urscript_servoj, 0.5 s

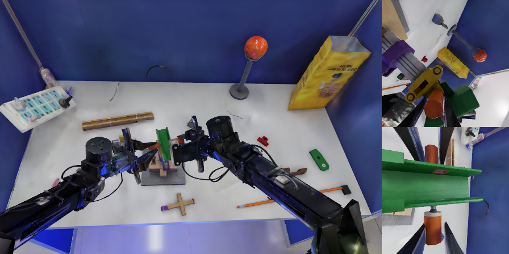R joints 30 91 64 -11 -17 -79, 387 -41 165, 50 61 -61, 69 15 71, 19. L joints -26 88 44 25 26 -119, 368 42 164, 56 -75 -34, 67 18 73, 16. Camera -2 9 853, 54 -10 -84, -6 -99 8
servoj([0.5170, 1.5946, 1.1161, -0.1907, -0.2969, -1.3874]) # right
rq_move(199) # right
servoj([-0.4617, 1.5330, 0.7613, 0.4281, 0.4467, -2.0704]) # left
rq_move(208) # left

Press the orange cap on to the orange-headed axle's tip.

servoj([0.5446, 1.6016, 1.1131, -0.1628, -0.2959, -1.3695]) # right
rq_move(232) # right
rq_move(248) # left
